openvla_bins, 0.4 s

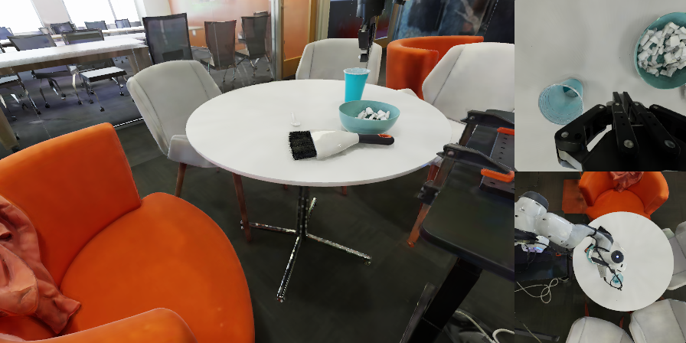R 349 -370 819, 10 85 52, -53 48 -70, 10. Camera 359, -6 -83 -56

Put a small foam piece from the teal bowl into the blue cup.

134 106 157 124 134 124 0
